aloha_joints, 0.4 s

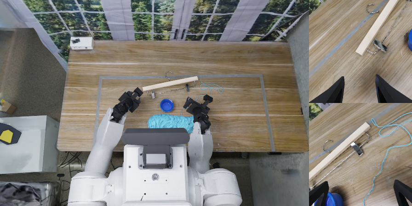R joints 25 3 -5 129 -44 -47 -30, 443 -236 128, 77 1 -63, -33 -85 -41, 89. L joints -11 18 -15 -125 -27 53 41, 472 96 151, 63 -37 -68, -67 -70 -24, 43. Camera 48 10 1371, 30 -1 -95, -1 -100 1
[-0.187, 0.311, -0.258, -2.190, -0.472, 0.922, 0.712, 0.48, 0.429, 0.045, -0.080, 2.253, -0.764, -0.820, -0.532, 0.99]

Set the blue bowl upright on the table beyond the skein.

[0.281, 0.308, -0.635, -1.892, -0.981, 0.945, 1.509, 0.48, 0.429, 0.045, -0.080, 2.253, -0.764, -0.820, -0.532, 0.99]
